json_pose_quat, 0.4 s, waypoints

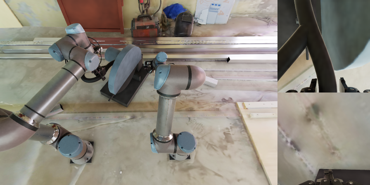R 675 -194 45, 37 15 -92, -76 62 -21, 0. L 366 166 357, -22 -23 -95, -53 -79 31, 40. Camera -191 -41 1084, 52 -2 -85, -3 -100 1
{"right": {"position": [0.675, -0.194, 0.045], "rotation": [0.203, -0.435, 0.877, -0.017], "gripper": 0.000}, "left": {"position": [0.366, 0.166, 0.357], "rotation": [0.144, 0.943, -0.291, -0.073], "gripper": 0.040}}

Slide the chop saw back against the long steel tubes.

{"right": {"position": [0.690, -0.182, 0.046], "rotation": [0.212, -0.426, 0.879, -0.005]}, "left": {"position": [0.358, 0.153, 0.358], "rotation": [0.157, 0.950, -0.262, -0.067]}}
